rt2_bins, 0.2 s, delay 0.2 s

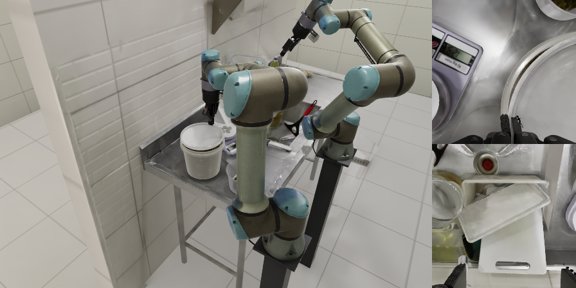R 371 -396 418, 47 -2 -88, 1 100 -2, 88. L 498 69 208, 0 0 -100, -17 99 0, 4. Camera -193 1052 951, 45 -67 -58, -83 -56 0

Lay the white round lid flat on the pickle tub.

0 128 128 128 128 128 128 0 128 128 128 127 129 128 179
